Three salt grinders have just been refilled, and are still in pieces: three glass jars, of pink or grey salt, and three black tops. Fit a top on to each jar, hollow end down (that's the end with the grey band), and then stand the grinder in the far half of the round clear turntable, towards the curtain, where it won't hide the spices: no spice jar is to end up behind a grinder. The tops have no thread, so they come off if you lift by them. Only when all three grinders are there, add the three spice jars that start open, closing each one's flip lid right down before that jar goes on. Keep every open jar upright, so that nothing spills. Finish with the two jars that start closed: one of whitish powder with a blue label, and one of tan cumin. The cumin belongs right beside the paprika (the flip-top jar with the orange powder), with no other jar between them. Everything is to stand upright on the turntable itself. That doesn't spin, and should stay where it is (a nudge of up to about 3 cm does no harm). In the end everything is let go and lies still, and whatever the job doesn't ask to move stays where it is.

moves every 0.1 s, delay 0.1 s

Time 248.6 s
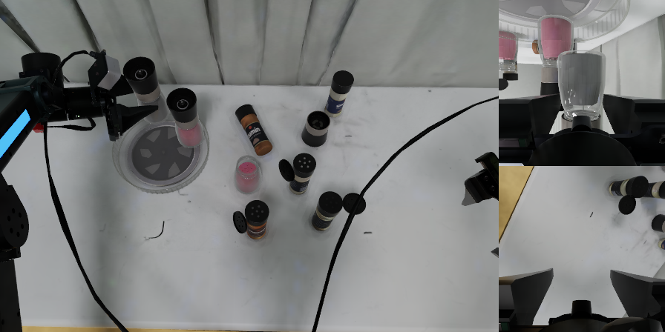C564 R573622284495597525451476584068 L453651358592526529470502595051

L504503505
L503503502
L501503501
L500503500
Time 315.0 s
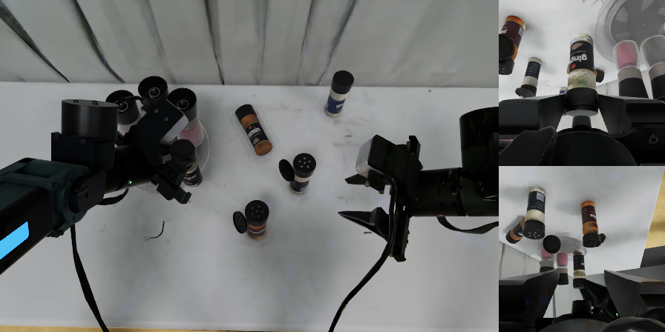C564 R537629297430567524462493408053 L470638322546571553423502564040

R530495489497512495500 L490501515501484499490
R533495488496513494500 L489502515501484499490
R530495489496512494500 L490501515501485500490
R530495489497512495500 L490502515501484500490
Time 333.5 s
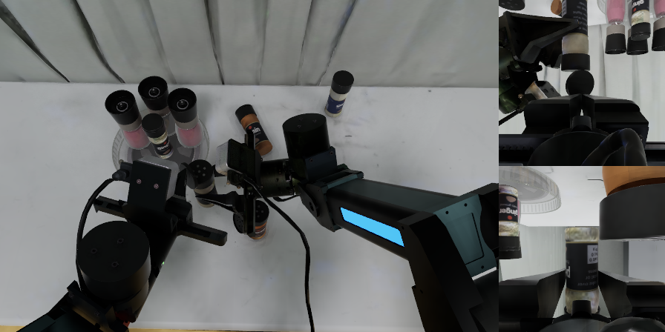C564 R477645309404526501499499400037 L477621306527534590404500528000

L505509505491499502500
L506509506490499502500
L506508506490499502500
L503510502493499502500
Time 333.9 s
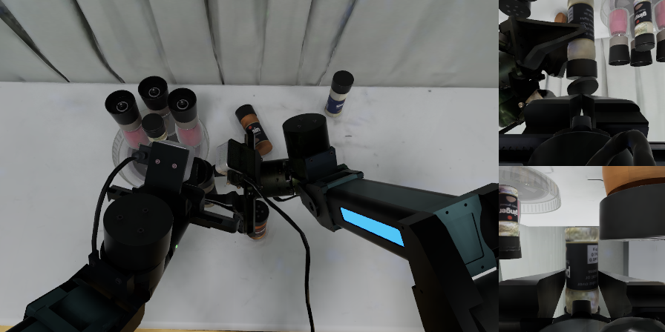C564 R477645309404526501499499400037 L480623308525545586404500528000

L502511500496500501500
L501507500
L501506500
L501507500
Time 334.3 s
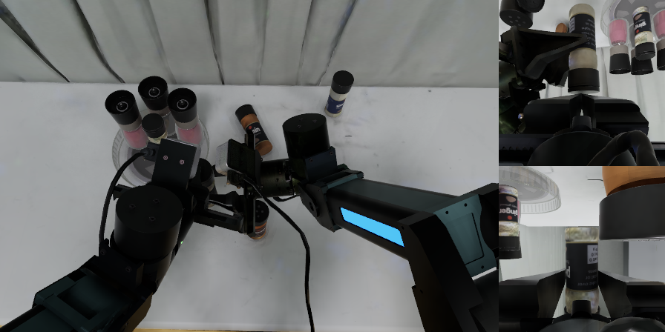C564 R477645309404526501499499400037 L480626308525548584404499528000

L500506500
L500506500
L500508499
L499508498
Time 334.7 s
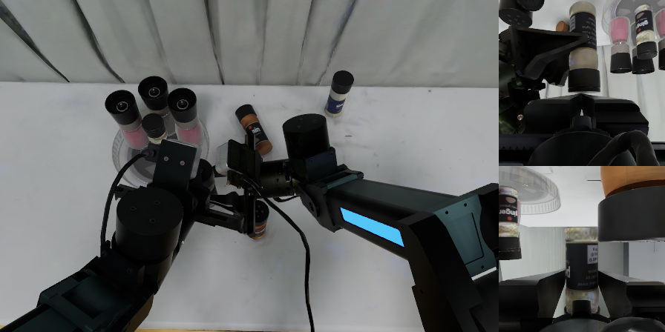C564 R477645309404527501499499400037 L481626309525546585404500528000

L499507498
L499507498
L499507498
L499507498
L499507498
L499507498
L499506498
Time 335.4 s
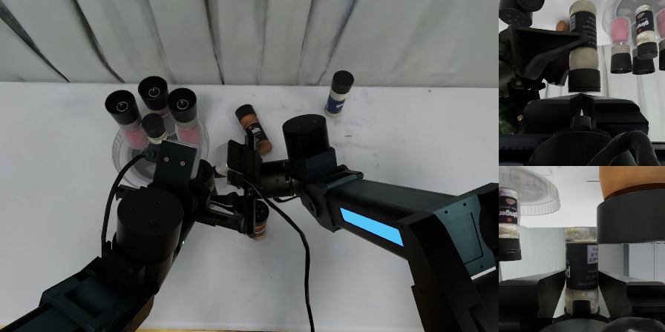C564 R477645309404527501499498400037 L481627309525546585404500528000

L499505498
R500498500 L499504498
R500498501 L499504498
L499504498
L499503498
L499503499
L500503499
L500503499
L500497499
L500492499
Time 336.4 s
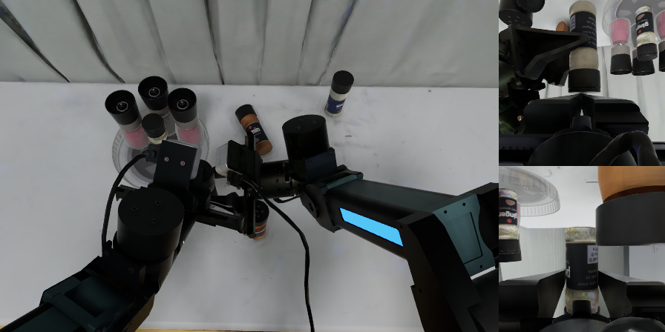C564 R477646309404527501499498400037 L481627309525547585404500528000

L500491499497507503540
L501491500496514505540
L504492500496519506540
L508492499496522506534
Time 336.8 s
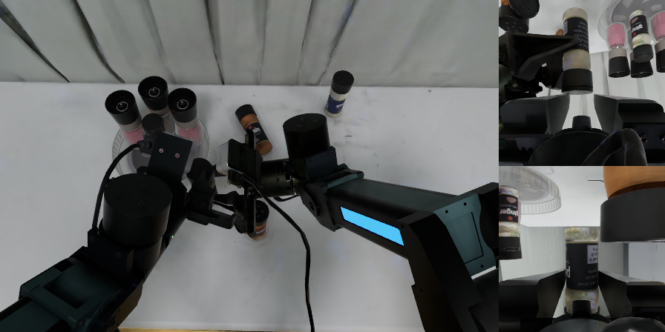C564 R478645309404526501499499400037 L479626309530555578407497537043

L508491499496523507521
R500504499 L507487502499522506508
R501509498497501498490 L507480507502521505500
R501508498497501498490 L506481508501521505500
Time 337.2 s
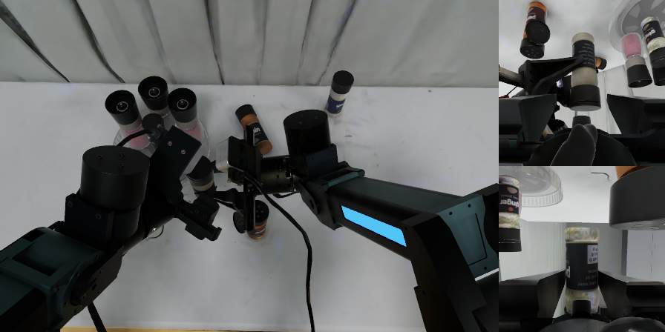C564 R477643310403525500500501400037 L479628306543568560421496561064

R501507499 L505482508501521505500
R501504500 L505483507501521505500
R501502500 L505483506501522506500
L505483507501522505500
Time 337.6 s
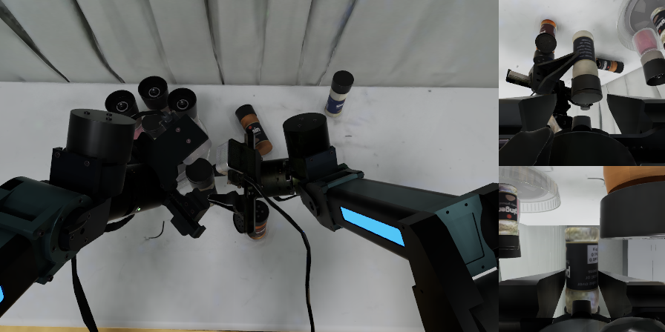C564 R477644309403526501499499400037 L480626306550576541439497579064

L504485507501522505500
L504486506501521505500
L504487506500521505500
L504487507500521505500
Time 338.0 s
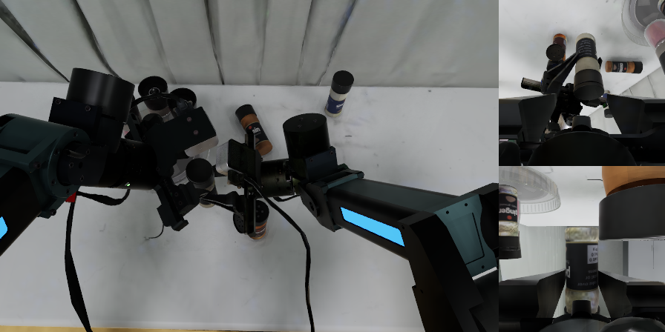C564 R477645309404526501499499400037 L480625306552583522461500592064

L504491506501519504500
L504495506502517503500
L504500508503511501500
L505502509505506499500
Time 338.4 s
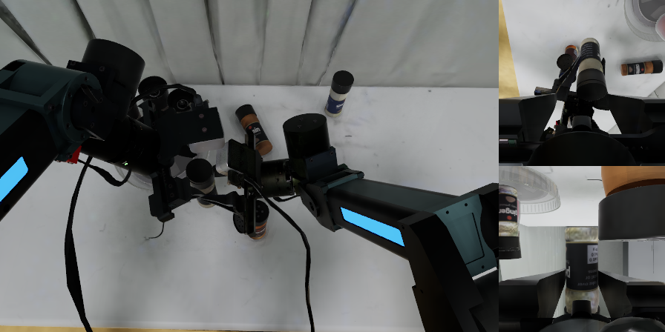C564 R477645309404526501499499400037 L479626305549587506480505598064

L505501510506503497500
R499498501 L506501511506502497500
R499497501 L506500511506502497500
R499496500 L505501510505502498500
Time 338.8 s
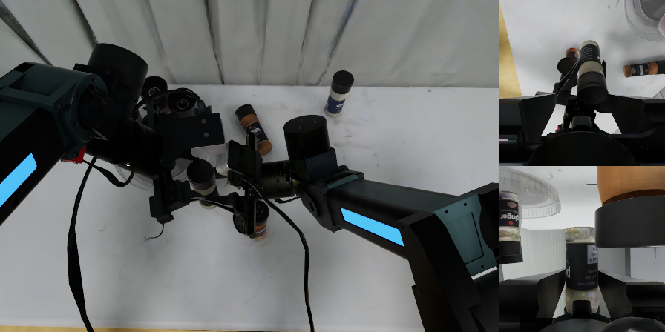C564 R478646309404528502498497400037 L479628305549587506481504598064

R498495500502499502490 L505503509505501498500
R498494499502498502490 L505505509505501498500
R497493499503498502490 L504503509505501499500
R497492498503497502490 L503501509504501499460
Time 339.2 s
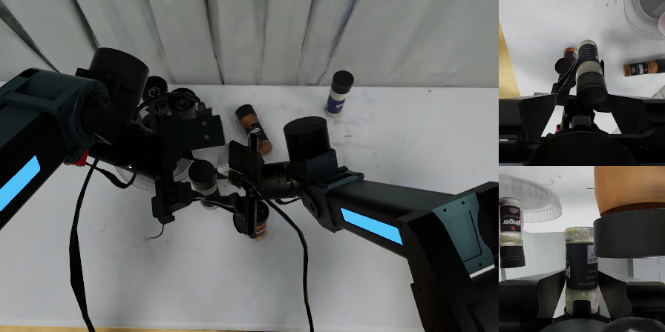C564 R478647310404529502496496400037 L480629306551586507482502598064

R497492498503497502490 L502500508504501500460
R502505503499503498490 L504496507504501499469
R504509505498504497490 L505496505503501498479
R504508505498504497490 L505496504503501498479
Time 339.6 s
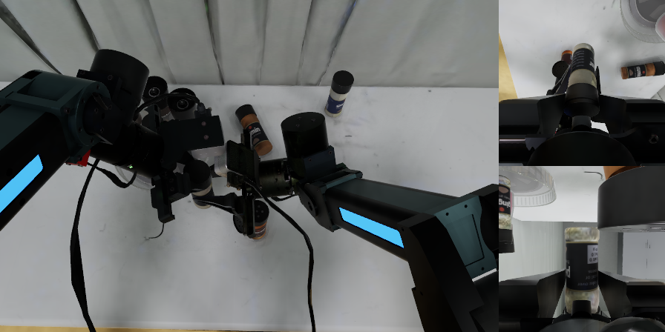C564 R476643308403524498502501400037 L479631307549587508481501598041

R503507505498504497490 L505496504503501498479
R502507503498503498490 L504496504502501498490
R502506502498503498490 L503496503
R502506502498502498490 L503496502
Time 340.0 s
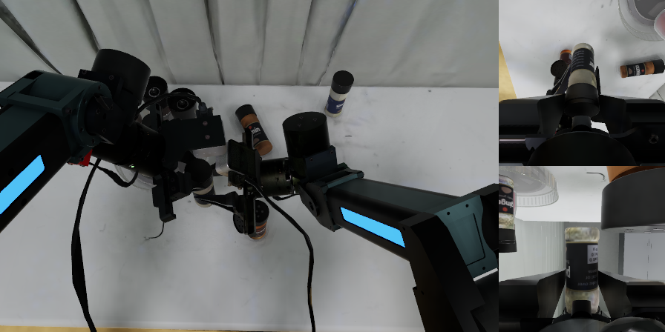C564 R477643309403524499501502400037 L480631307550586509482500598041

R501506501497502498490 L503496501
R501505501498502498490 L503497501
R501505501498502498490 L503497501
R501505501498502498490 L502497501
R501505501 L502497500
R501504501 L502497500
R501504501 L502498500
R501504501 L502498500
R501504501499501499518 L502498500
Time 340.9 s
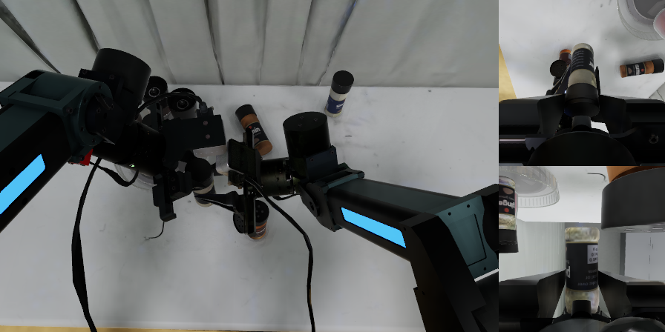C564 R477643309403524499501501400037 L480631308550586509482500598040

R501504501499501499518 L502498500
R500501499500499500513
R496488493503494505500 L493505501501498504490
R495486493504493505500 L492505501501498505490
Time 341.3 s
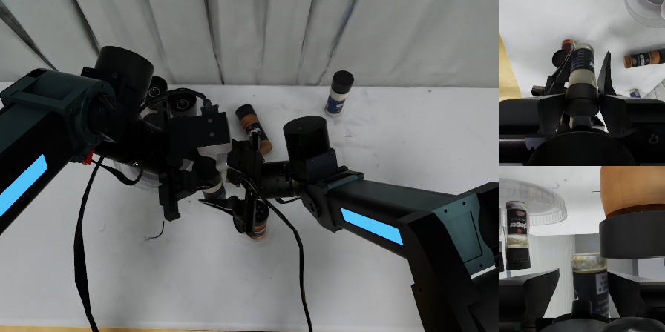C564 R478648311405530505494496400054 L483629307554584508484501599040

R496489494503494505500 L493504502501499504490
R498493495502496503500 L495503502
R504496497 L497502501
R509496498 L498501501
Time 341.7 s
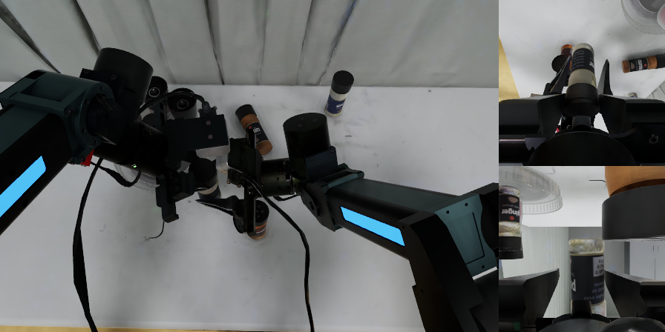C564 R478644310404526501499500400054 L481630307551585509483500599040

R521493499
R529491498499500500500
R535490495498503499500
R536492492498505498500
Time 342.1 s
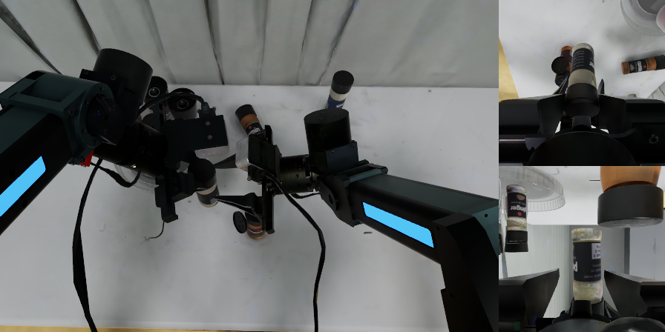C564 R488641309404527503496499400054 L481630307551585509483500599040

R527494493498505498500
R527495492498506497500 L495502504500497500490
R531495490498508496500 L490504507500495500490
R535494492498510496500 L487504509499494500490
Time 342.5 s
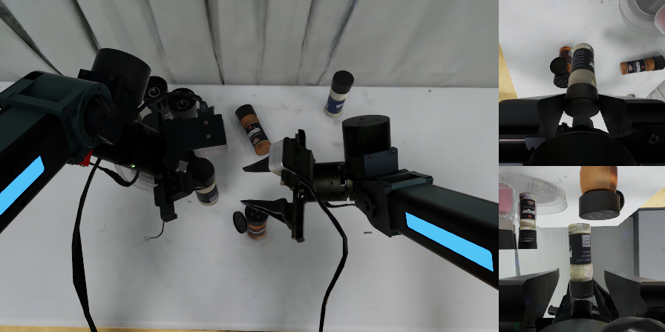C564 R500637306405530511488498401054 L479631308551585510481499598040

R536495492497511495500 L481507514499491500490
R536495491497511495500 L474510518499487500490
R535495491497511495500 L471511521499485500490
R535496491497511495500 L471512521498485500490
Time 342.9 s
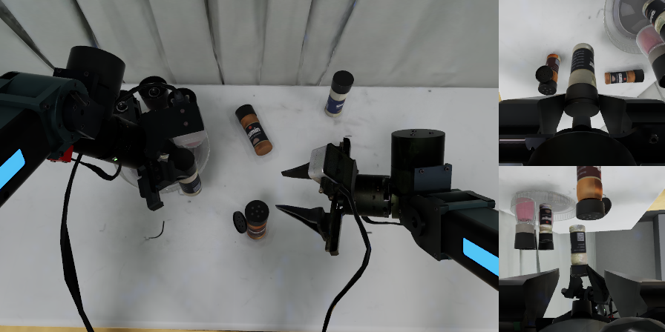C564 R513634303409535523474497404054 L470633315549586518467499594040

R536496490497511495500 L471512521498486500490
R536496490497511495500 L470512522499486500490
R536495490497511495500 L470511523499485500490
R536495489497511495500 L470510523499485499490
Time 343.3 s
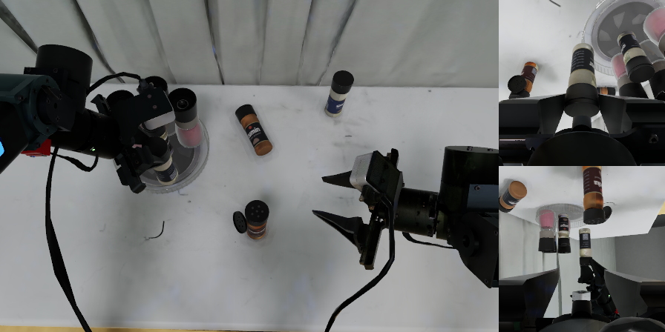C564 R527631299416540535460497409054 L458637322545586525450501587040

R536496489497511496500 L471510522499485499490
R535496489497510496500 L470511522499485500490
R535496489496510495500 L470511523499485500490
R535495488496510495500 L470511523499485500490
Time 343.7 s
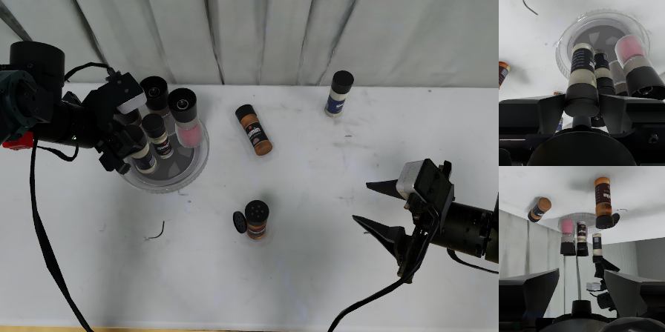C564 R541628295424546546447497415054 L447641330539586532435502576040

R536494488497511495500 L476509518499488500490
R536494488497511495500 L482507514500490499490
R535494489497510496500 L486506512500492499490
R532494489497509496500 L491504509500495500490
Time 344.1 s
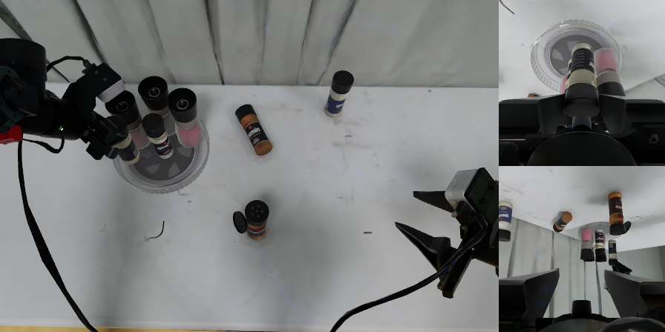C564 R556625291434551555435498424054 L439644336535586536425503566040

R528494490497508496500 L496503504
R523495491498507497500 L500502502
R519497493498506498500 L501502502
R515497494498504498500 L500502502
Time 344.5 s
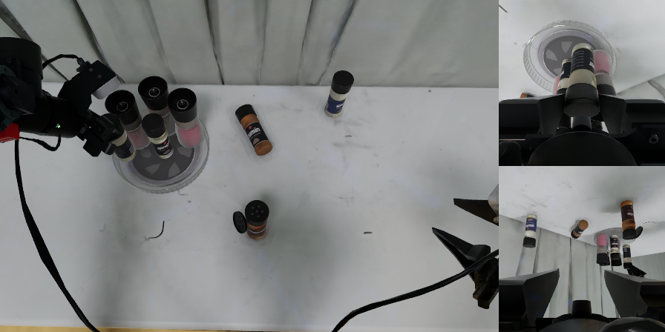C564 R566623289442555560428499431054 L438644337534586537424502565040

R509498496499502499500 L500502502
R507498496499502499500 L501501501
R507498496499503499500
R508497496499503499500
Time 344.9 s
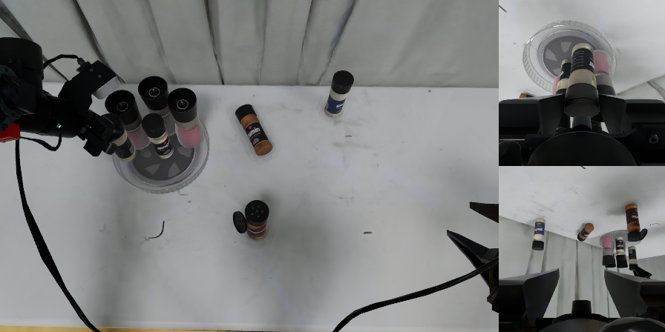C564 R569622287445556562425500434054 L438644337534587537424502565040

R508498497
R507498497499502499500
R507498497499502499500
R505498497
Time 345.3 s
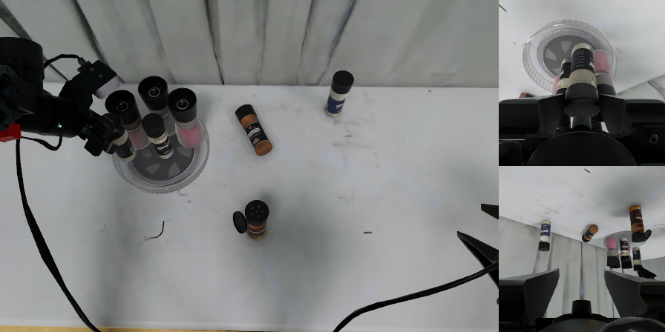C564 R572622287447557563423500436054 L438644337534587537424502565040

R503499498
hold
hold
hold
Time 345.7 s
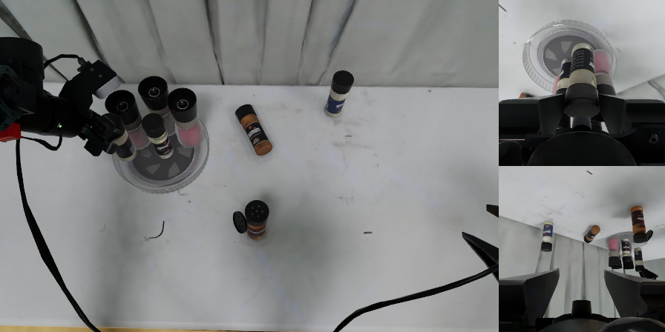C564 R573622286447557563423500436054 L438644337534587537424502565040

hold
hold
hold
hold
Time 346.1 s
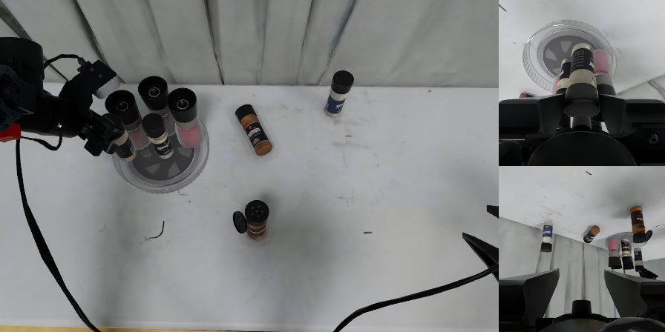C564 R573622286447557563423500436054 L438644337534587537424502565040

L499503500
L499506500
L498508499
L498508498
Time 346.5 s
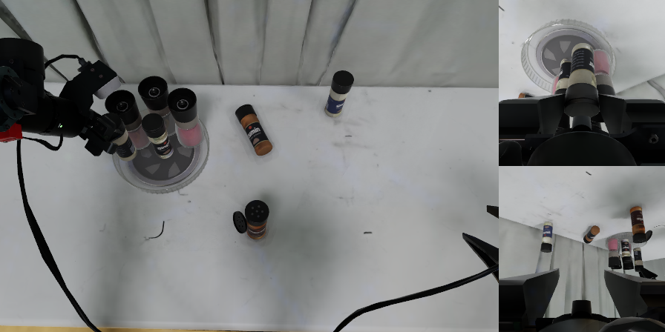C564 R573622286447557563423500436054 L438646337534586537424502565040

L498508498
L499509499
L499510499
L499510499
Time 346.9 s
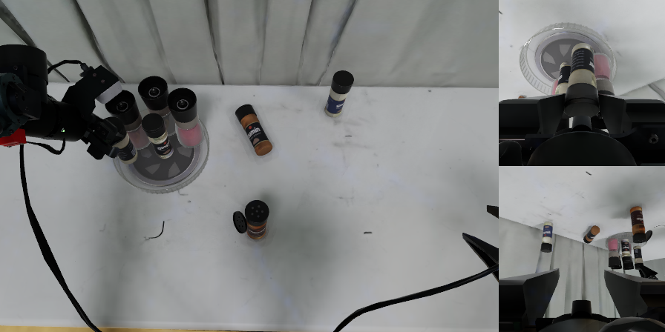C564 R573622286448557563423500436054 L438648337534586537424502565040

L499506499
L499506499
L499508499
L499510498
